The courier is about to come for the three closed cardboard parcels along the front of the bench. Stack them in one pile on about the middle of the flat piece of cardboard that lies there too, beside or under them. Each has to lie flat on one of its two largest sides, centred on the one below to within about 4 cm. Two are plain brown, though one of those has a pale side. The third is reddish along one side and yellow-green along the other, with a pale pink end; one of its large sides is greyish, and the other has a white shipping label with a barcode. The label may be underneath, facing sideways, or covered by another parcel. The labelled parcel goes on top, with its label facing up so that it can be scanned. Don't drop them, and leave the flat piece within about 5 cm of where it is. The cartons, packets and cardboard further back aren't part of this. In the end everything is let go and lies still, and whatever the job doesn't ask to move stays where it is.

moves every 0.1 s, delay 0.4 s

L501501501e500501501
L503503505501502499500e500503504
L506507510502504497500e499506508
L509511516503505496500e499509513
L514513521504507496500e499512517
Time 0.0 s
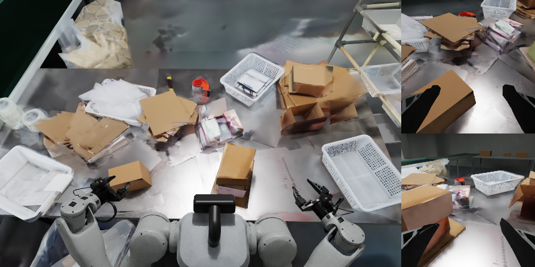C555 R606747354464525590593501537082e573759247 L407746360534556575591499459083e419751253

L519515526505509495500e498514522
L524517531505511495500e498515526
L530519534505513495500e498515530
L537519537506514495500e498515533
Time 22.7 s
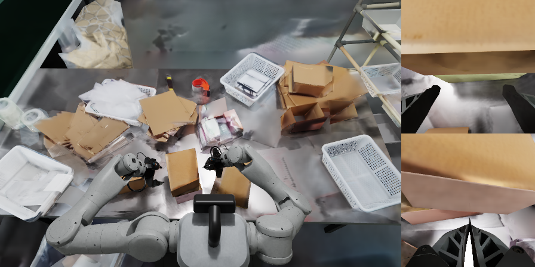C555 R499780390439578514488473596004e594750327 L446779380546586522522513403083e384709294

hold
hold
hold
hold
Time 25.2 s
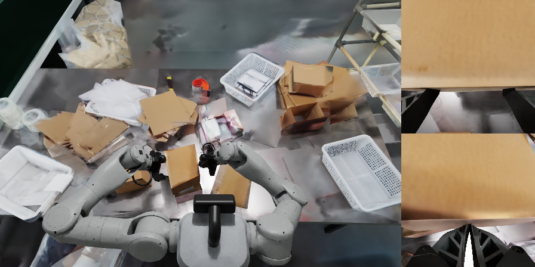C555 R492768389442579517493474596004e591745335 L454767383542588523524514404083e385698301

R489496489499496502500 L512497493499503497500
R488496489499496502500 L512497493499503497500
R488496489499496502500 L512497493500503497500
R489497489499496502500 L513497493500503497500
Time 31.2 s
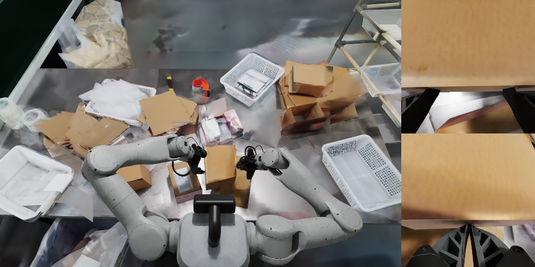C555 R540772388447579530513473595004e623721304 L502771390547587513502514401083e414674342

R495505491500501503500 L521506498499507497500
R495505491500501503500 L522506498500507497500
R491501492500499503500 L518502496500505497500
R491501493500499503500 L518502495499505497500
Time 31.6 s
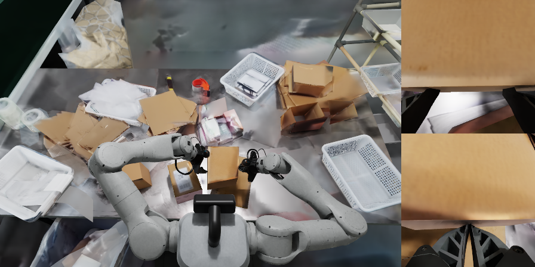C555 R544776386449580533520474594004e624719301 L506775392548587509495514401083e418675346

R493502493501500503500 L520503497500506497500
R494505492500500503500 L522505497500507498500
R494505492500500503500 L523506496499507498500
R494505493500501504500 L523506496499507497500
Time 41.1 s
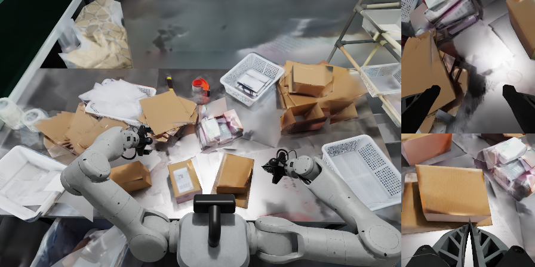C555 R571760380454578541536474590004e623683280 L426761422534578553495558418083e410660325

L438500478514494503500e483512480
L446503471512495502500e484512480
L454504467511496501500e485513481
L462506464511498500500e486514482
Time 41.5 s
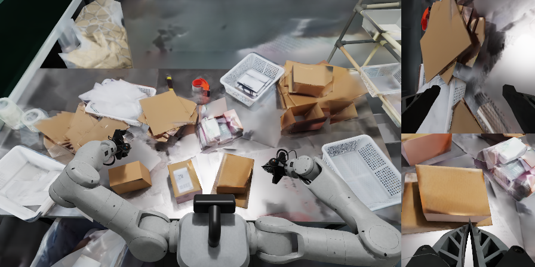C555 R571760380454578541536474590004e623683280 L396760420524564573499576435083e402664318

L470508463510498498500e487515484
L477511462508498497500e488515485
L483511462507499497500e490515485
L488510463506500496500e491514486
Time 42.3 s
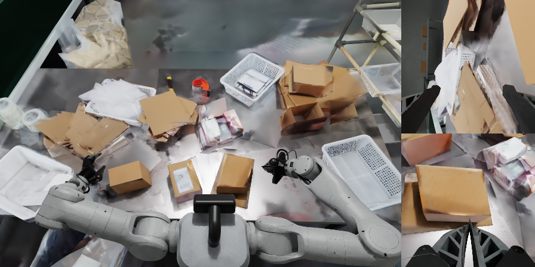C555 R571760380454578541536474590004e623683280 L369766392522540589505591458083e391675305

L500505482502500497500e497507494
L500503488502499498500e498505496
L500501493e499503498
L500500497e499502499
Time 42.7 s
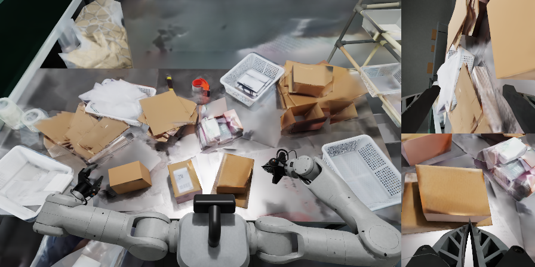C555 R571760380454578541536474590004e623683280 L368769380525534591511592462083e389679302

hold
L500498501
hold
hold
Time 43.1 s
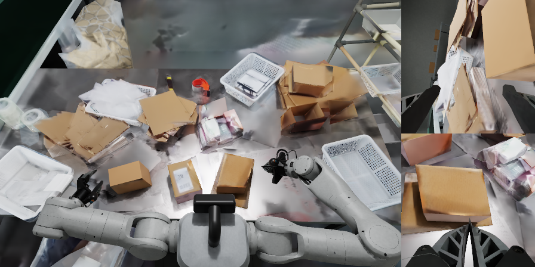C555 R571760380454578541536474590004e623683280 L368770376525532591514592464083e388681300

hold
R500501501e500501500
R498502504501501502500e502506501
R495504509502502504500e504514504
R492506514502503505500e506521507
R488508518502503506500e506527511
R482509521503503508500e506533514
R477511523503502508500e504537518
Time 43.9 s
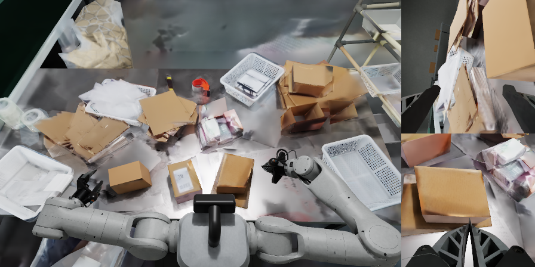C555 R570761382452576543538474589004e624686281 L368770377525532592514592464083e388681300

R469512526503501508500e502540524
R461512528503501509500e498541530
R452512527502499509500e494541536
R444513526502498507500e488540541
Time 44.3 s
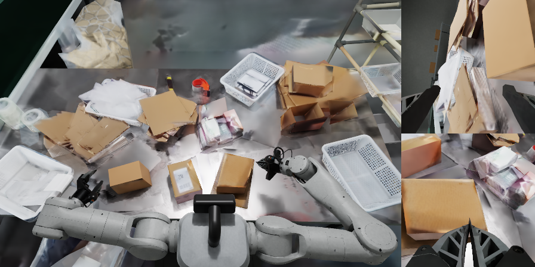C555 R563764390447570548544474586004e626699287 L368770377525532592513592464083e388681300

R435511525502496505500e482537547
R426508520503493504500e476532551
R419505517504492502500e469526554
R414504511505491499500e463519556
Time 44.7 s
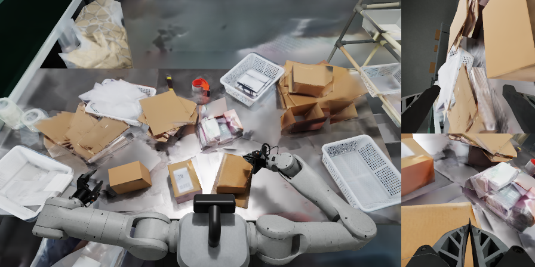C555 R544769402439561551547476585004e623715302 L368770377525532592513592464083e388681300

R411500506507489497500e457511556
R411498499508488495500e452503554
R413496494510487493500e448496551
R416495489513487491500e445489546
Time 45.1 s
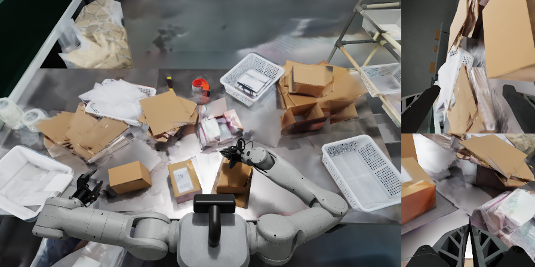C555 R512772411432557547538472588004e612726323 L368770377525532592513592464083e388681300

R422495486515487490500e443483540
R428495482516487489500e443479534
R435495482518488489500e443476527
R441495481519489489500e445474520
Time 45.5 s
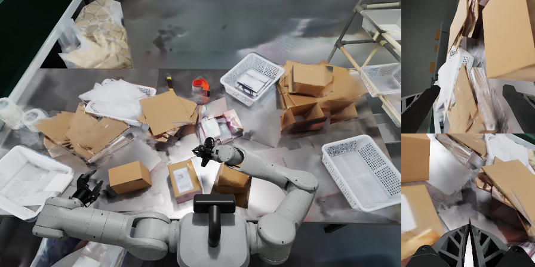C555 R476771410430557543519457588004e592726344 L368770377525532592513592464083e388681300

R449496481519490489500e448474514
R456495482519490490500e452475508
R463496484518491492500e457476504
R469496487517492493500e463479500
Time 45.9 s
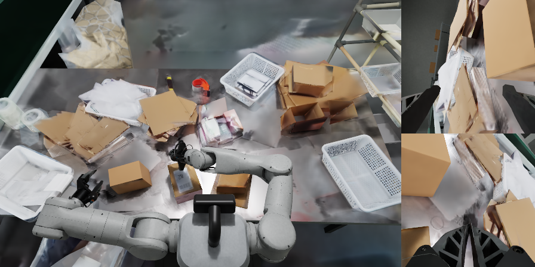C555 R447768403432558545495435576004e570717357 L368770377525532592513592464083e388681300

R475497489515493493500e468483498
R481497491512495495500e475486497
R487498494509496497500e482490497
R492499497506498498500e489494498
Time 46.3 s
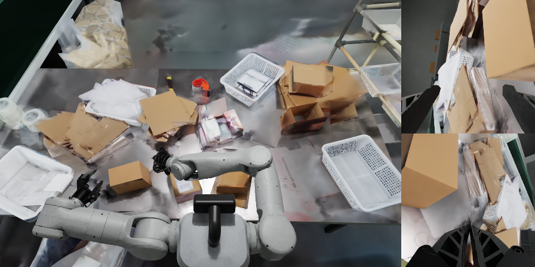C555 R431766397433555550477420556004e553708360 L368770377525532592513592464083e388681300

R497499500e495498499
hold
hold
hold
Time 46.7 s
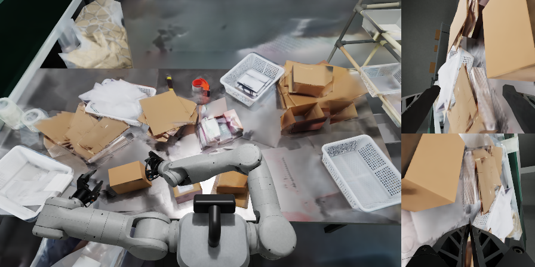C555 R425765394433552554469415543004e544703360 L368770377525532592513592464083e388681300

hold
R499506501 L500506500
R498511501 L500512500
R498510499 L501512501
R499510498 L502512501
R499513499 L501514501
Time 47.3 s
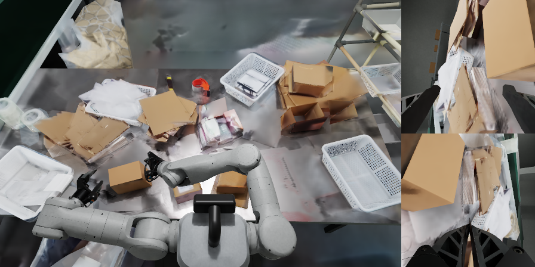C555 R425765395433551554469415542004e543704360 L368770377524532592513592464083e388682300

R499516498 L501516500
R498515498 L501516500
R498515498 L502516500
R499514498 L502514500
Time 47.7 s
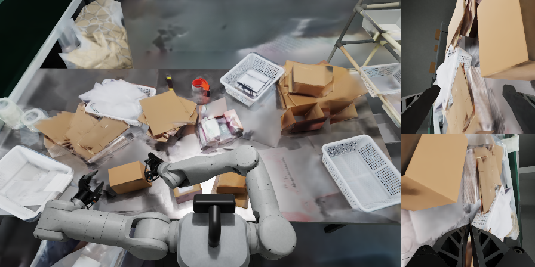C555 R425770395433551554469415542004e542706360 L368775377524532592513592464083e387686299

R499514498 L501514500
R498514498 L501515500
R498515498 L501516500
R498515498 L501516500
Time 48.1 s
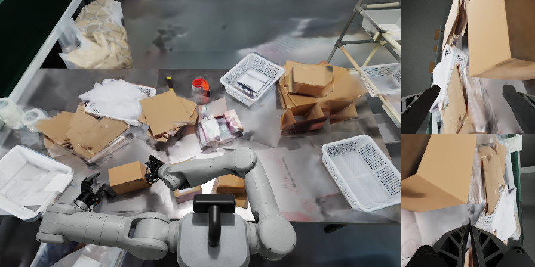C555 R424776395433551554469415542004e541710359 L369781377524532592514592464083e385691298

R499516498 L501515501
R499516498 L501515501
R499513498 L501512501
R498512497 L501512501
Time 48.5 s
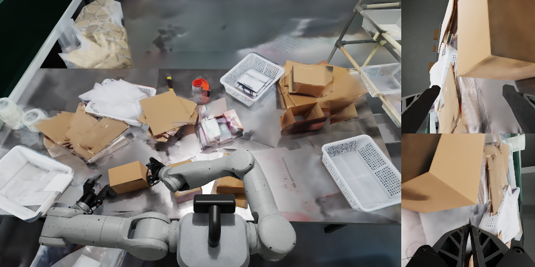C555 R424781395433551554469415542004e540713359 L369787377524532592513592464083e385696297

R497513498 L501513502
R497515497 L502515502
R498516498 L502515502
R498511498 L501510502
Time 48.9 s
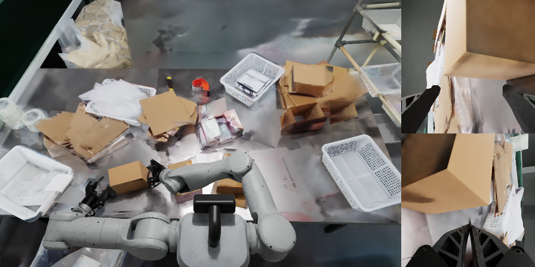C555 R424786395433551554469415542004e539716358 L369792377525532591513592464083e384702296

R496509497e499512497 L503507502
R493508496e497513496 L506507503
R490509494 L510507504
R487507494 L513504506
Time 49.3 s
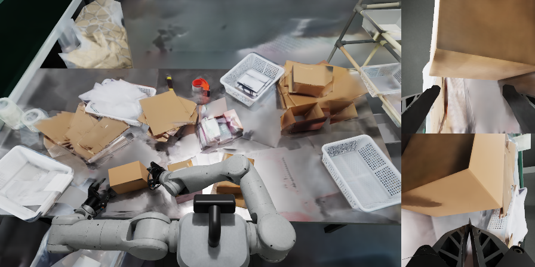C555 R423792395434551554469415542004e537720357 L370798377525532591514592464083e384707295

R487506494 L513503506
R489504492 L513500505
R490500489 L513499505
R488499485 L515498505
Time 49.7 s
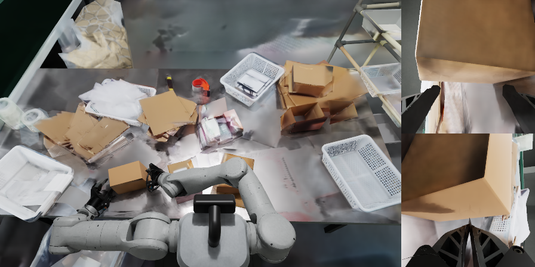C555 R419794393433551554469415542004e534723355 L373800378524532591513592464083e384709294

R485498481498497501500e495509495 L517499505
R484498479498496501500e496510495 L518499504500501497500
R485485480497497503500 L518486503501502496500
R486473479497496503500 L519474502501503496500
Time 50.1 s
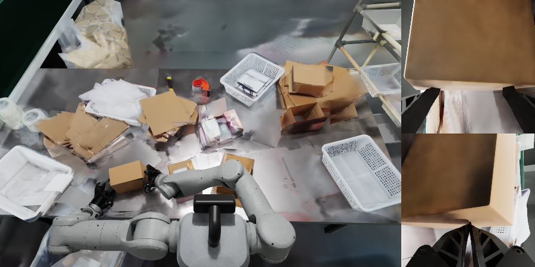C555 R418795393436551557469415542004e531725353 L376800380522533592512593464083e384707295

R484467478497495503500 L517469504501503496500
R484469477497494503500 L517472504501503496500
R484480477498494503500 L517483503501503496500
R485490476498494503500 L517493503501503496500
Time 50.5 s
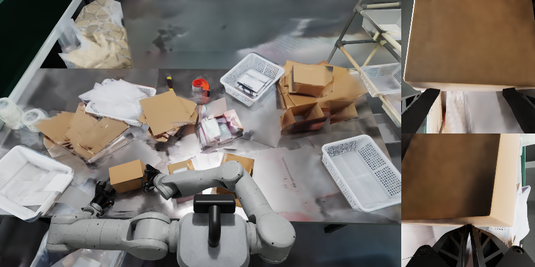C555 R418791394437552558469415542004e532725354 L376796380521533592512592464083e384702296

R485495476497494503500 L517498502501503496500
R484495476497494503500 L516499503501502496500
R484495476497494503500 L516498503501502496500
R484495476497494503500 L516498503501503496500
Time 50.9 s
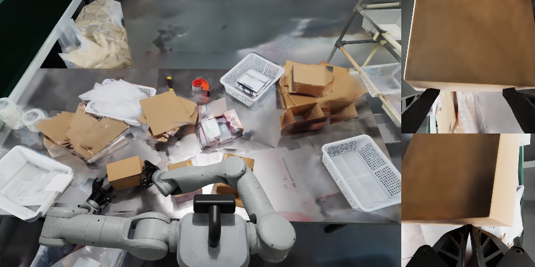C555 R418785395437552558469415542004e533721355 L376789380521534592511592464083e385695297

R484495476497494503500 L516498504501503496500
R484495476498494503500 L516498504501503496500
R490489478498494503500 L521492504502503496500
R496483479498494503500 L527486504502503496500
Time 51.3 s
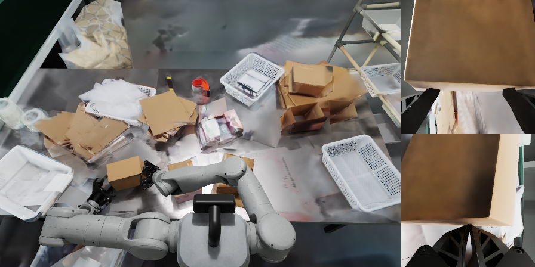C555 R418785395438552558469415542004e534720356 L377789380521534592512592464083e385694298

R503476482497495503500 L532479505501503496500
R507473483497495503500 L534475505500503496500
R509470485497494503500 L536471506499503496500
R511470486496494503500 L536471507498503496500
R512469486496495502500 L537470508497503496500
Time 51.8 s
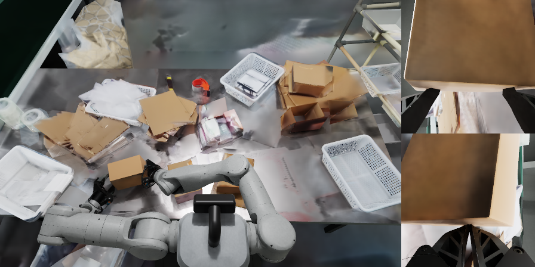C555 R422781395437553558468415543004e538717357 L381785380522534592512592463083e386689298

R512469486496495502500 L537469508496504496500
R512469487495495502500 L537468508495504495500
R512469488495495502500 L537468509494505495500
R513469488495496502500 L538468510493505495500
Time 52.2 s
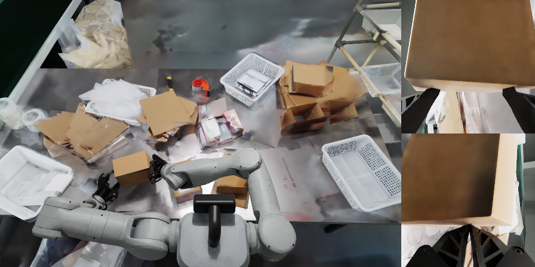C555 R432771396437554555468417545004e549710360 L391775381523538590514590459083e391676301

R514469488494496502500 L538468510493505495500
R514470489493496501500 L539468510492506495500
R515471489493496501500e522476495 L539468510491506494500
R510479488495496501500 L534476508494505495500
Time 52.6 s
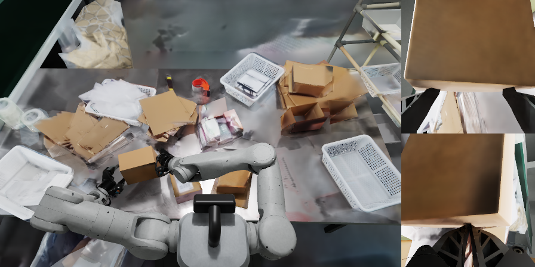C555 R442760396437557552468420550004e560702360 L400765382526547584517584448083e400660302

R505488487496496501500 L529484507496505496500
R503493485495496501500 L528490505496505496500
R501493485496496501500 L526491505497505496500
R502495485496496501500 L526493504496504496500
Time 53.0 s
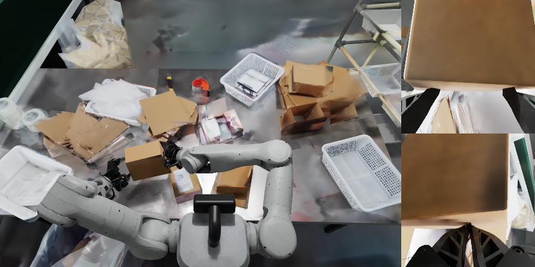C555 R451750398438561548469424557004e570695359 L410755384530557577518576437083e411648304

R503496485496496501500 L528495504496504496500
R504497486496496501500 L529495505496504496500
R504497485495496501500 L529496504495504495500
R505498485495496501500 L529496504496505495500e506497500
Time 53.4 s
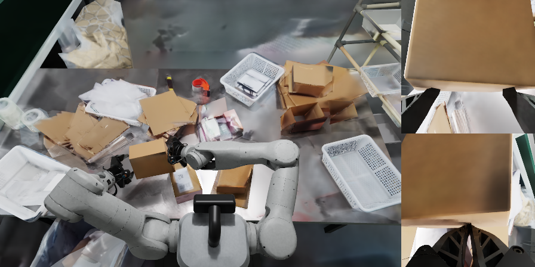C555 R456749398438564546469427560004e575692357 L415753384532562572518570431083e418644306

R504498485496496501500 L528496505496505495500e503498498
R504498486496497501500 L528495506496504495500
R505498486496497501500 L528495506496504496500
R505499486495496501500 L528495505496504496500
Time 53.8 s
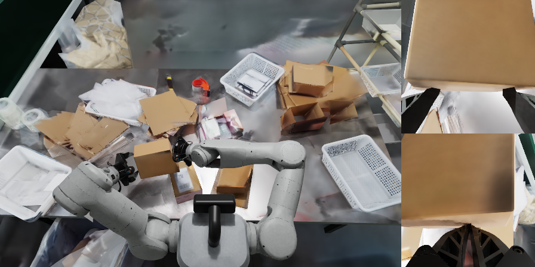C555 R462749398439567543469430564004e580691355 L421753385535567566518564425083e423641309

R504500486495496501500 L528496504496504496500e503498499
R503500486496496501500 L527496504496504496500e499500497
R504499486496496501500 L527495505497504495500
R505499486495497501500 L527495506497505495500
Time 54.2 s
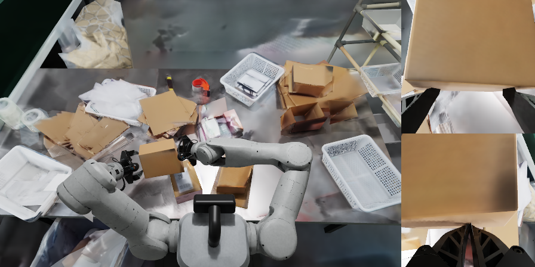C555 R468749398440569542470433568004e584691353 L426752386537571560518558420083e426640309

R505500486495497501500 L527495506496505496500
R504500486495496501500 L527495506496504496500
R505500486495496501500 L527495505496504496500e501500501
R502499486496496501500 L525496505497504496500e498501499
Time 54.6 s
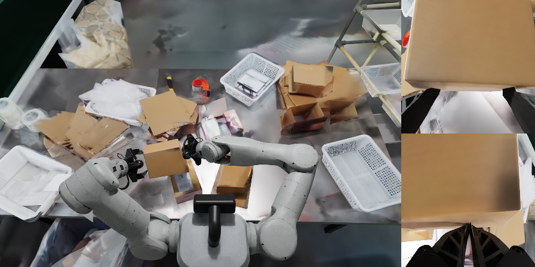C555 R474749398441571539471436571004e589690351 L432753386540575553518551416083e428639310

R502499487496497501500 L525494506497504495500
R504499487496497501500 L526495506496503496500
R505499486496496501500 L527496506496504496500
R504500486495496501500 L526496506496504496500
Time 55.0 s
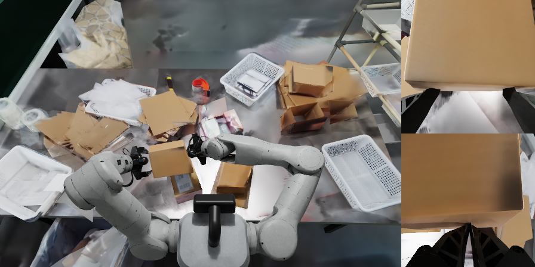C555 R480749398442573536472440575004e593690348 L437753386542578546517543411083e430639312

R504500486495497501500 L526496506496503496500
R502499487496497501500 L524495506498503496500
R502499487496496501500 L524495506498503496500
R503500486495496501500 L525495506496503496500
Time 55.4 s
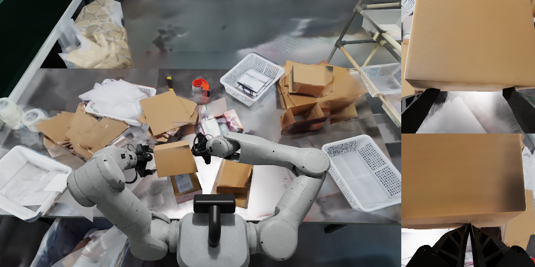C555 R485750398443575534472444578004e596690346 L443753387545581538516535408083e431639313

R504500487495497501500 L526495507496504496500
R505499488495497501500 L526495507497504496500
R505499488495497501500 L527495507497503496500
R502499489496497501500 L524495507497502496500
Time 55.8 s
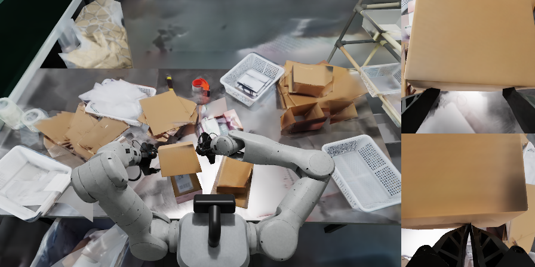C555 R491750398444577531473448581004e599690343 L448753387546583531515527405083e433639316

R502499489496496502500 L524495507497503496500
R504499488495496502500 L526495507497503496500
R505499489495497501500 L527495507497503496500
R505499489496498501500 L527495507497503496500
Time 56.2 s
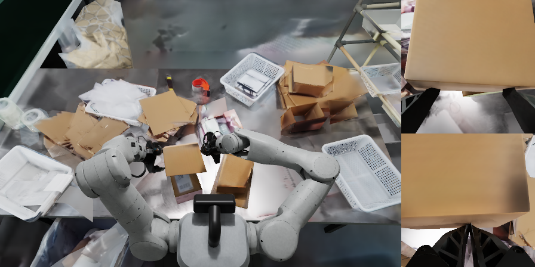C555 R496750398445579528474452584004e602690341 L454753387548585524513520403083e434640319

R505499489496498501500 L527495507497502496500
R504499488495497501500 L526495506497502496500
R503499488495496502500 L525495506497502496500
R504499489496497502500 L526495507497502496500
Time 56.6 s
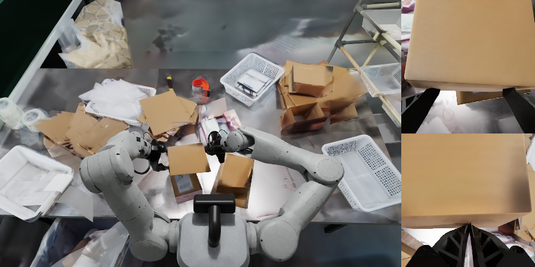C555 R502751398445580525475456586004e605690338 L459754388549586516512512401083e436641322

R505499489496497501500 L527495507497503495500
R505499489495497501500 L527495507497503495500e499506510
R504499490495497502500 L527496507497502496500
R505499490496498502500 L527495507496502496500
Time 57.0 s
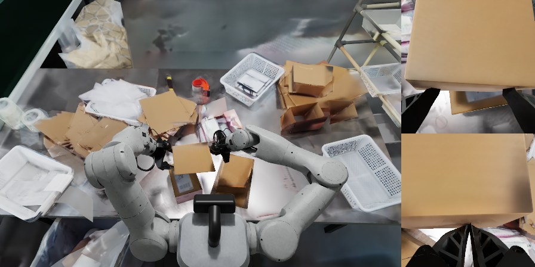C555 R508751397446581522476460589004e607690336 L465754388550586509510504401083e437642325

R500498490497497502500 L523495507498501496500
R499500490497497501500 L522497507499501496500
R502501489496497501500 L525498506498501496500
R505502489496497502500 L527498506497502496500
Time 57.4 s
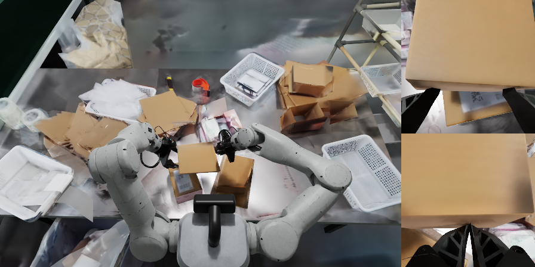C555 R514752397447582519478465591004e610690333 L471754388551586501508496400083e438644329

R504502490496497502500 L527497507497502495500
R504502490496497501500 L527498507497502495500
R504502490496497501500 L527498506498501496500
R503503491496497502500 L527499506498501496500
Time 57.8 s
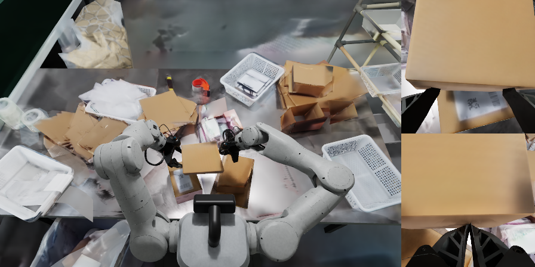C555 R519753396447583517478468592004e611691331 L475755388551586495507490401083e440646332

R503503491496497502500 L527499506498501496500
R503504490496497501500 L527500506498501496500
R503504490497497501500 L527500506498502496500
R503504490497497502500 L527500506498501495500
